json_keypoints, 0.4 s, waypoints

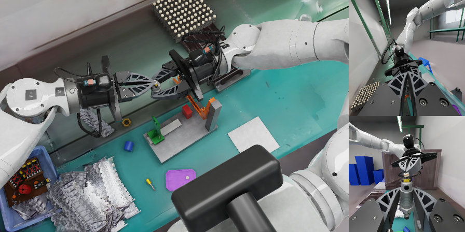R 374 -46 302, 0 100 1, 100 0 0, 24. L 376 -36 350, -18 -95 -24, -95 24 -21, 8. Camera 37 84 1071, 31 -17 -93, -48 -88 0
{"right": {"points": [373.2, -165.6, 301.7, 351.9, -45.5, 302.5, 395.6, -45.7, 302.3]}, "left": {"points": [397.9, 78.6, 379.1, 362.4, -32.4, 347.1, 389.1, -39.1, 352.9]}}

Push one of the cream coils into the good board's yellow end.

{"right": {"points": [373.1, -166.0, 300.9, 363.6, -45.9, 301.6, 383.6, -46.0, 301.5]}, "left": {"points": [397.1, 76.2, 377.8, 365.4, -35.4, 345.6, 384.4, -40.2, 349.7]}}
